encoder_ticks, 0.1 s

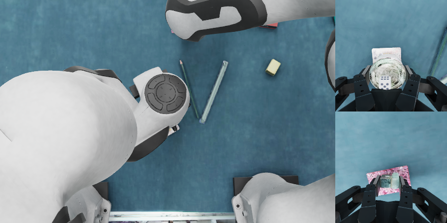R joints -5 29 24 -126 -22 150 93, 508 -51 34, -1 0 -100, -98 20 1, 32. L joints -25 4 -19 -169 8 173 -123, 222 17 32, 0 -1 -100, 44 -90 1, 56. Camera 122 37 869, 14 -4 -99, -3 -100 4
1997,2377,2323,613,1793,3758,3109,32,1763,2096,1834,126,2144,4016,650,56

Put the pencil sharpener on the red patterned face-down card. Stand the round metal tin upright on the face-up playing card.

2014,2386,2314,624,1781,3762,3126,0,1763,2096,1834,126,2144,4016,650,16
